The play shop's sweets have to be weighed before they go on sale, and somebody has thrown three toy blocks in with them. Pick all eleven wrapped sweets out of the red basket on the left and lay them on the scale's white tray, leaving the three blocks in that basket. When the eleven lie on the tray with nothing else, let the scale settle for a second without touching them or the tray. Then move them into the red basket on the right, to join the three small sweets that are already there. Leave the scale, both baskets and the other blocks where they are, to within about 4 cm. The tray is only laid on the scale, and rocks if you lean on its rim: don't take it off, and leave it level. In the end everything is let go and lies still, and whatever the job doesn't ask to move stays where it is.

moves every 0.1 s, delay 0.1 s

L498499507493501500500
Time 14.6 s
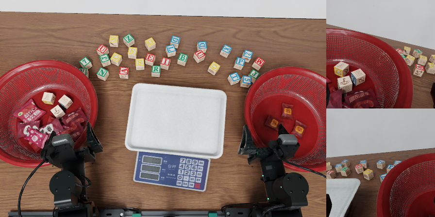C569 R579682307494506600599509505101 L446686306480512597596484522099

L495499514486503500500
L492494523474506500492
L493480529470510500492
L495476533466513501490
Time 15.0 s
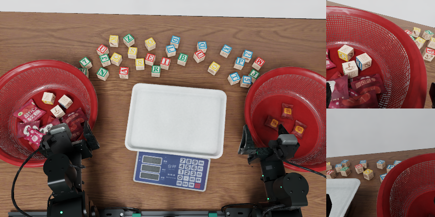C569 R579682307494506600599509505101 L443692310481538590596487526095

L495477534466514501494
L493477534467514502491
L491477534468513502494
L489479535467513502491
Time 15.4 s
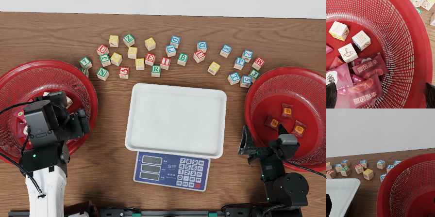C569 R579682307494506600599509505101 L441691317493579561598494519084

L487479537468513502494
L485481541468513503491
L484484542468513503494
L486488538478511504495
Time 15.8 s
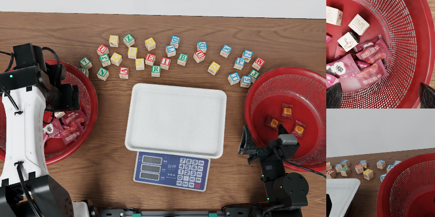C569 R579682307494506600599509505101 L439687325502598517599496510074

L487492532487508504500
L491492519495505504500
L494493514500504504500
L497495507502503503500
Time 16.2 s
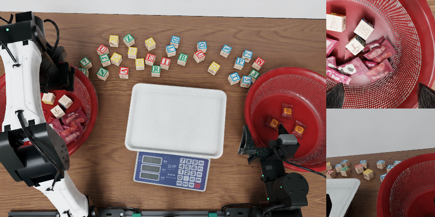C569 R579682307494506600599509505101 L435685333502600499600498504071

L498497505501503502500
L499497505
L499497505
L499498504
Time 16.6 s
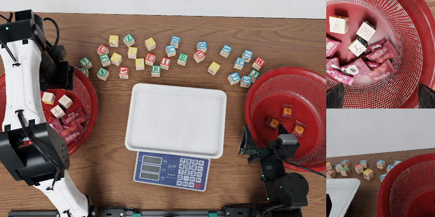C569 R579682307494506600599509505101 L435684333501600500600499502071

L499500503
hold
hold
hold
